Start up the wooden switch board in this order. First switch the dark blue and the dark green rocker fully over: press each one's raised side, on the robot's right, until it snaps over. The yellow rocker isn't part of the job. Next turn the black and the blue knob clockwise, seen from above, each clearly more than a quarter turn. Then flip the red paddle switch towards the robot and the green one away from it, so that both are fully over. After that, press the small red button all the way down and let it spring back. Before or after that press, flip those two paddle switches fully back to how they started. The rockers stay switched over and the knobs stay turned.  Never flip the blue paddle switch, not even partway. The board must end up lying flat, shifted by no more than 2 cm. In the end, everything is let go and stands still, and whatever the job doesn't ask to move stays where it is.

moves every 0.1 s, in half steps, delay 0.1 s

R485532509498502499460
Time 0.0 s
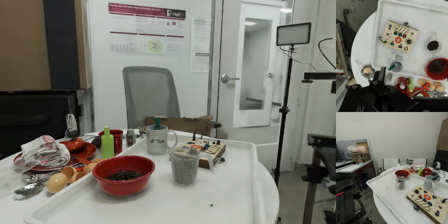C510 R548438418496599511481510402084e636372327

R472562518496506500460
R448614531493510501460
R432652542491516500460
R425678549489518499460
R422686550489520499460
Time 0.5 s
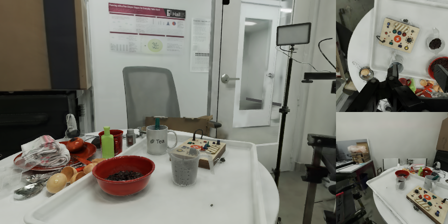C510 R540460423497600507476506403038e625373334

R423688548489520499460
R426684547488520501467
R431682545488520501476
R432680548491520500486
R435680550491520500500
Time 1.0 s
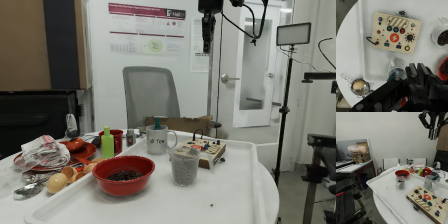C510 R529492428497600500466499406000e605378347

R437684550491518500500
R441688548491516500500
R444692545491516500500
R450696541491514500500
R454698538490512502500
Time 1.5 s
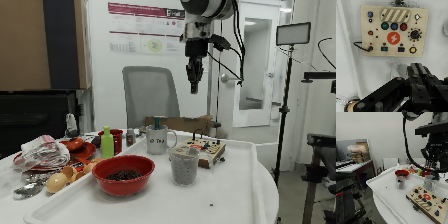C510 R521530433498600494454494412000e583395361

R461684533494506504500
R466672531
R472634527
R475604521
R476558518
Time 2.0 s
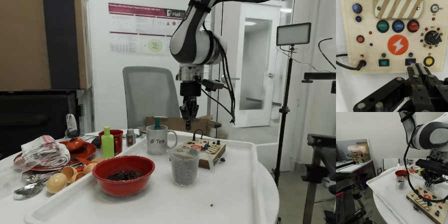C510 R519559435498600493452493413000e572411371

R479526517
R481504513
R483494512
R487494509
R490498507
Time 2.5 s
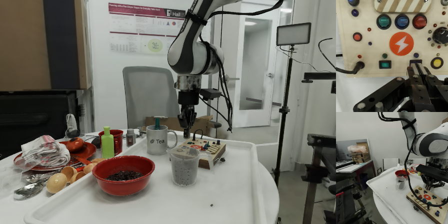C510 R517561437497600493452493413000e570415373

R494500504
hold
hold
hold
hold
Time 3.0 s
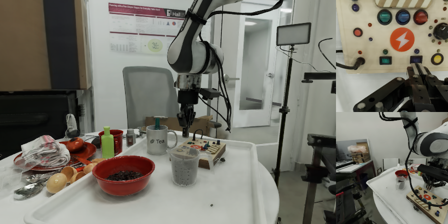C510 R517560438495600493452491413000e571416373

hold
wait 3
R501516498
R502534496
R501542498
R498544499
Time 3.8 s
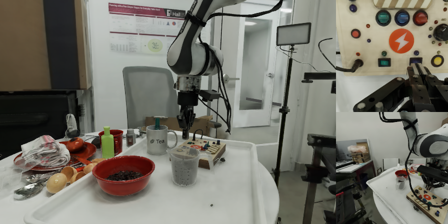C510 R517564436496600491452491413000e570418374

R496536505
R496526509
R495520511
R496516509
R496512509
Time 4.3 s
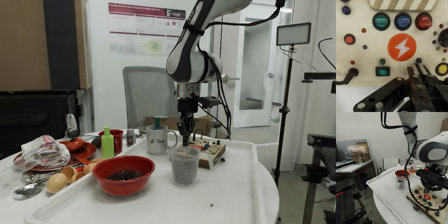C510 R517568436497600491452490413000e569421375

R497510507
R497510505
R497510505
R497510505
R497510505
R498510504
R499510502
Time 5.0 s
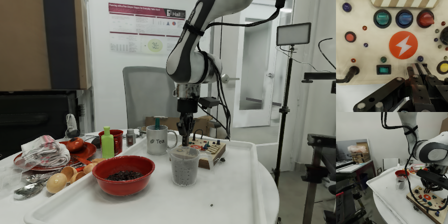C510 R516568437496600492452491413000e569421375

R500510500
R500510500
R502510501
R502510501
R502510501
R502510501
R502510501
R502510501
R502488501
R502466501
R515462520
R529458542
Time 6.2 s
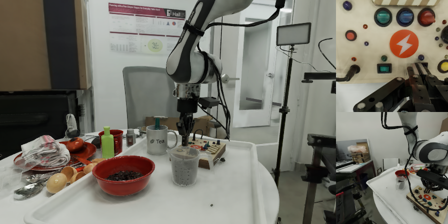C510 R516568437495600492452491413000e570421376

R542464561
R553472573
R541484550
R525494527
R510504507498498495500
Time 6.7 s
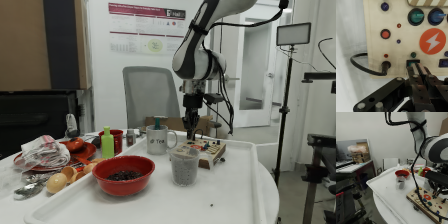C510 R523565449494600493451491413000e573421379

R500508496498498495500
R499508493498498495500
R500504496
R501502498
R500500500
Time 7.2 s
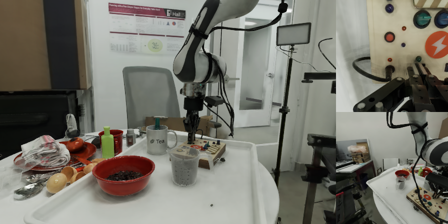C510 R523568448494600493452491413000e573423380

R501502498
R503504499
R503506499
R503510499
R503510499
R503510497
R503510497
R503510497
R503510497
R503510497
R503510497
R503510497
R503510497
R503510497
R503510497
R503510497
R503510497
R503472497500498496535
R503436497503498495535
R490422460507462494532
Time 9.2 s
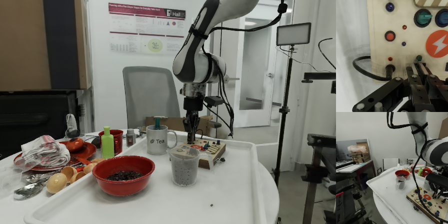C510 R522568449494600493452491413012e572422379

R482412419510426493523
R488420373513388491514
R499434343515366491506
R524452352511360494500
R546464371507362494500
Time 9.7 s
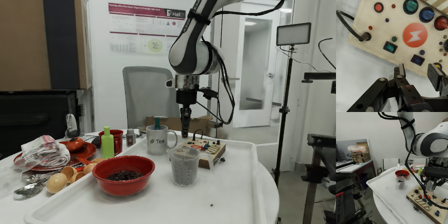C510 R515559430499600499522499402035e573413373

R554478417503394497500
R551486451503426497500
R541498477503458499500
R528506487503476499500
R518512489503488499500
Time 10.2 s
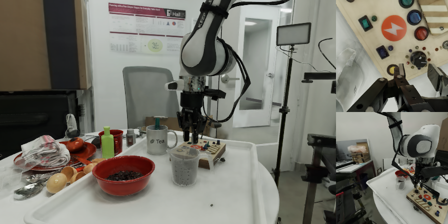C510 R520561422499600499557500418035e575409372

R513518491503492499500
R510522492
R511522494
R510516498
R506510501
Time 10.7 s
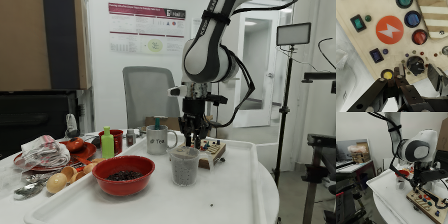C510 R521567421499600499558500419035e574411373

R503502503
R502496505
R502492505
R502490505
R503490503
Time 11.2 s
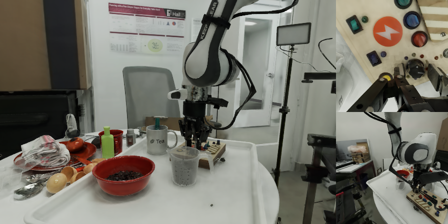C510 R521568421499600499559500419035e574412374

R504490502
R502492501
R501492498
R502492496
R502492496
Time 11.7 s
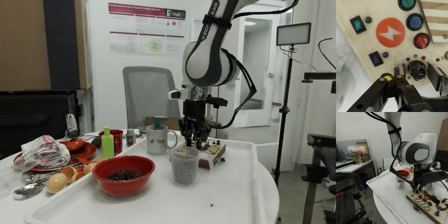C510 R522567421500600500560500420036e574412374

R502494496
R504496495
R504498495
R505498494
R505498494
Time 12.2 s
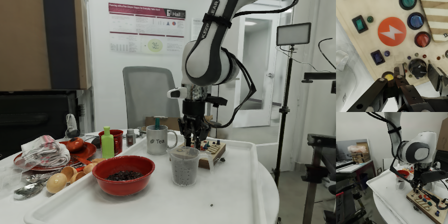C510 R521567422499600501559501420036e574412374

R504498495
R503498497
hold
hold
hold
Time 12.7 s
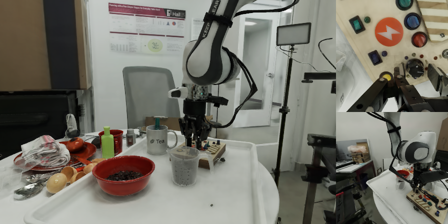C510 R522566421500600500559500419036e574411374

hold
R500502500498500499465
R498502499498500499465
R498506499498512499467
R497508501500524500476
R497512501500554500476
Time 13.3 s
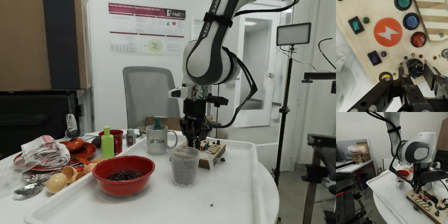C510 R522566421500600500556500417024e574411373

R497518501500580500476
R497520501500604500490
R497522501501618498490
R497522501501626498490
R499522502501630498490
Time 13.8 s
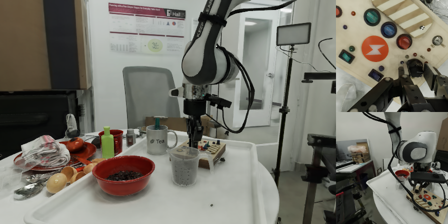C510 R522566421499600500498500400024e571411369

R499522502501632498490
R499522502499634497490
R498522504499634497490
R497522505499634497490
R495518506499632497490
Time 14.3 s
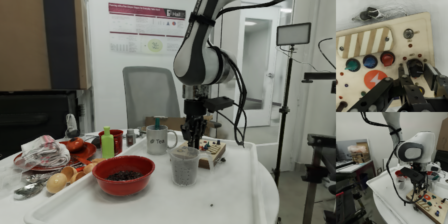C510 R522566420499600500424499435024e565412362

R495516506501632498490
R494510508501624498490
R494506508501618498490
R493506510501580498490
R492506514503546499490
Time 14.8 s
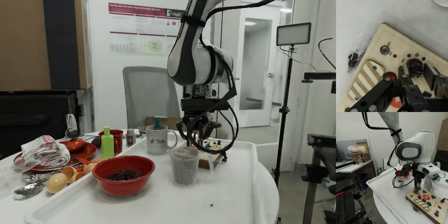C510 R523566419500600499400500506024e561413356

R489506515502522501490
R489506515502510501490
R489506515502506501490
R489506515
R489506515
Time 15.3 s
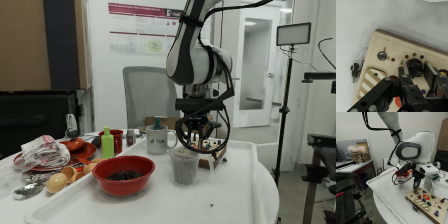C510 R523566419500600499401501515024e560414354

R492506512
R494506508
R498506504
R502506501
R503506499
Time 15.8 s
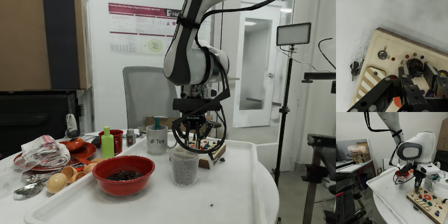C510 R521566421500600500401500515024e559415354

R503506499
R503506499
R503506499
R503506499
R503506499
R503506499
R503506499
R503494499500498500514
R503482499500498500511
R505454503500480500511
R509426504500462500505
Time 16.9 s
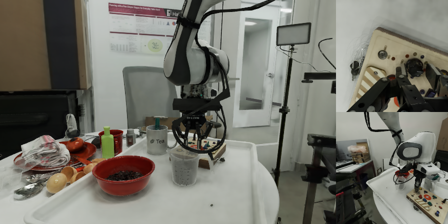C510 R521565422500600501401500512035e560414354

R537424524498422499500
R543432517496428500500
R574446532496404500500
R566460519494424499500
R583472534496404500500
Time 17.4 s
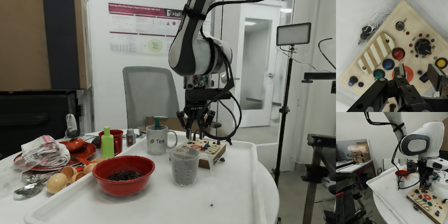C510 R527559430501600502404502471035e564410358

R564476523497422503500
R579480538497402503500
R562478528498420504500
R570484539498396504500
R574488545500378504500
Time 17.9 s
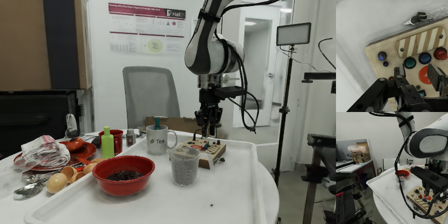C510 R541559439502600499431501427035e572409369

R557486533500396504500
R542496524500384504500
R522502510500368504500
R503510499502376505500
R495514496502396505500
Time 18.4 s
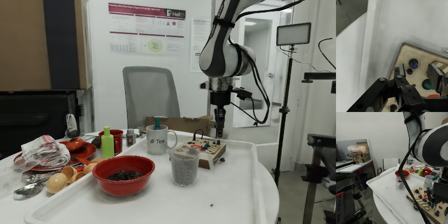C510 R550562445502600498498498400035e581409378

R493516497504434506500
R491516496505460504500
R489512499505478504500
R488506501503484503500
R489498504503488503500
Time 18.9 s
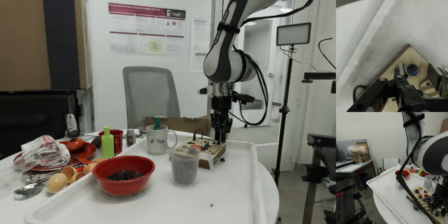C510 R551567443502600498522498403035e583411382

R490492507505490504500
R490490507505492504500
R490488507505492504500
R491488505505492504500
R492488503503492503500
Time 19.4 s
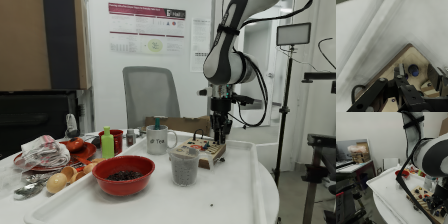C510 R550567444501600499525499403035e584412383

R497490501
R501490498
R502490496
R502492496
R501492494
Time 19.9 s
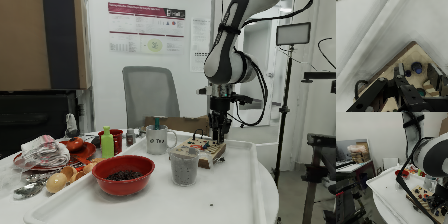C510 R549567445499600500527500404035e585412383

R503496493
R503498493
R505500494
R503500497
hold
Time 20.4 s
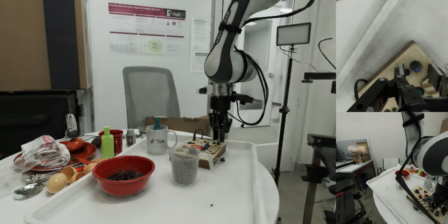C510 R549566444500600500527500404035e585411383

hold
hold
R500502500501502498465
R501502503501502498465
R501506503501514498468
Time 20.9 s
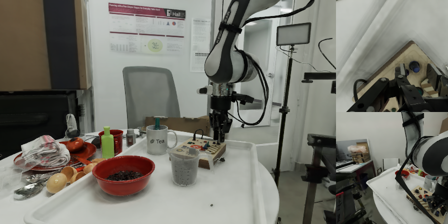C510 R549566444500600500527500404023e585411383

R501508503501526498477
R499514502501556498487
R499518502500582500488
R499520502500608500488
R497522501500622500489
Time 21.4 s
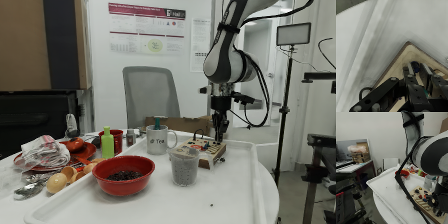C510 R550566444499600500495500400012e582411381

R497522501499632497490
R497522501499634497490
R497522501499636497490
R497522503499636497490
R496522505498638499490
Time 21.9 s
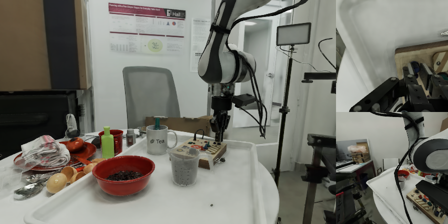C510 R550566443499600501423500436012e576412376

R495522506498638499490
R495518506498636499490
R495516506498636499490
R495510506498628499490
R494506508498622499490
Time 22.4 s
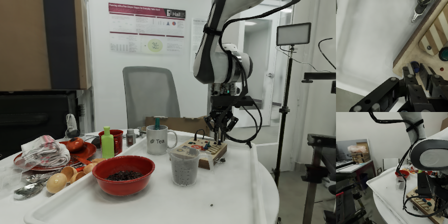C510 R550566443500600500402500522012e569414370

R491506509498586499490
R491506511500552500490
R490506513500526500490
R489508515500514500490
R489508515500510500490
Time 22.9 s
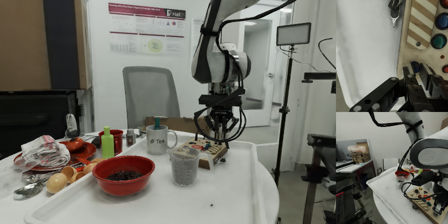C510 R551566442501600500412501547012e566415367

R489508515500508500490
R490508513
R492508507
R495506502
R496506498
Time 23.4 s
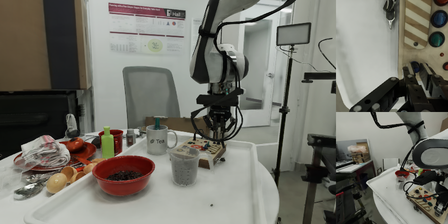C510 R550566444500600500413500550012e565417367

R497506497
R500506496
R500506496
R500506496
R500506496
R500506496
R500506496
R500506496
R500506496
R500494496499498502514
R500484496499496502513
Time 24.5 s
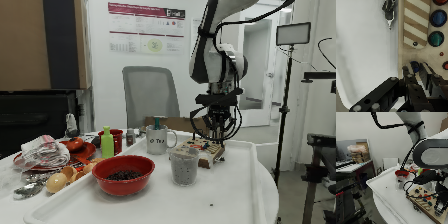C510 R549566445501600500413500550016e565416366

R497458497499496502513
R492434498
R454434510
R417442517
R382466494
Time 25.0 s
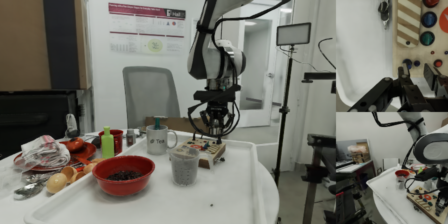C510 R543561446499600500413499549025e564416364

R365488473
R387510439
R414528414501498494500
R457538425501498494500
R488536448
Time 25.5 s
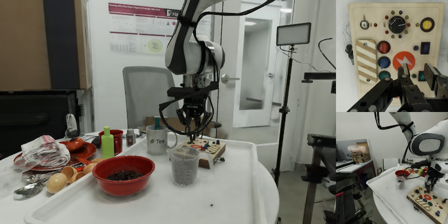C510 R520563432499600498412500548025e559418358

R510530483
R522522501
R520510509
R512500508
R506494507
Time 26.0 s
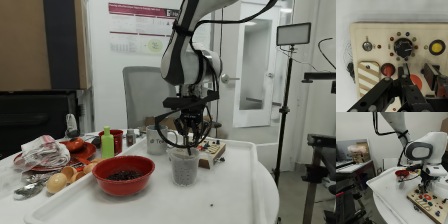C510 R522567431502600498412502548025e557421356

R504490506
R504490506
R504490506
R504492502
R505490498
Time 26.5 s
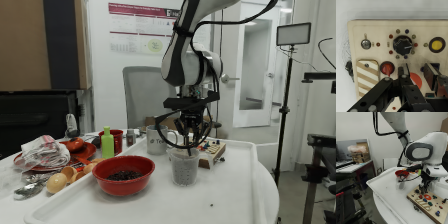C510 R522568432501600500413501549025e557421356

R504490495
R505490494
R505492494
R504494495
R503498497
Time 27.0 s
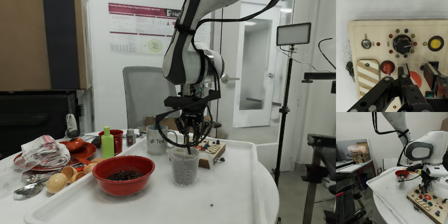C510 R522566431499600499413500549025e558420357

hold
hold
R501504503
R501502503
R498502504
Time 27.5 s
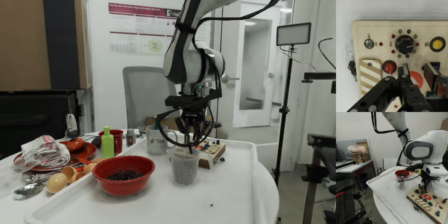C510 R522566431500600499412500548025e558419357

R498502504
R498502504
R498502504
R498502504
R504502500
R511502496
R517502492
R523500488
R525500485
R522500481
R514496484
R509494484
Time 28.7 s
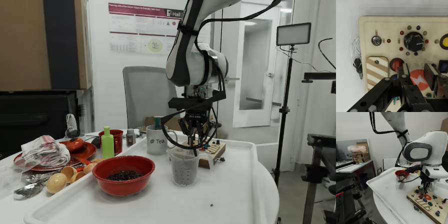C510 R526567430501600501412501548025e558419357

R506494487
R503494488
R502494490
R502494490
R501494489
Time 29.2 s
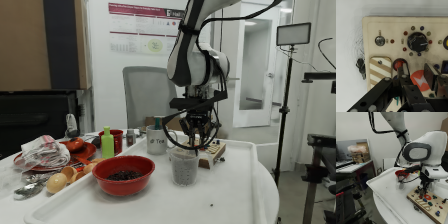C510 R526567430501600500412501548025e559418357

R502496492
R501498494
hold
hold
hold
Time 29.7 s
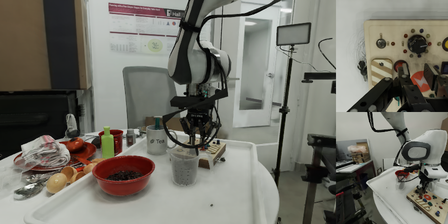C510 R527566429500600499412500548025e559417356

hold
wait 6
R499482502501500498475
R501462503501500498475
R507448508501500498478
R514438513501500498488
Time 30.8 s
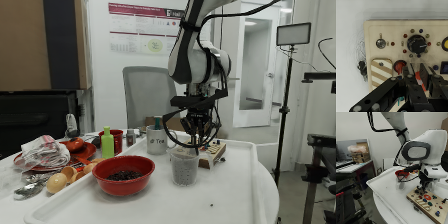C510 R526565429499600500413500548003e560416356

R547446517
R579460519
R600484522
R606500524
R577516524
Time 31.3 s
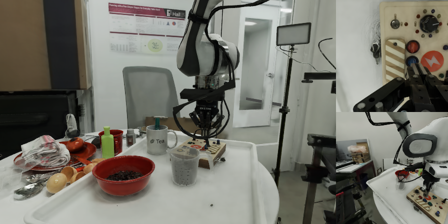C510 R541561433501600499413501549000e564412359

R544528518
R513528510
R497530507
R491526509
R491520511
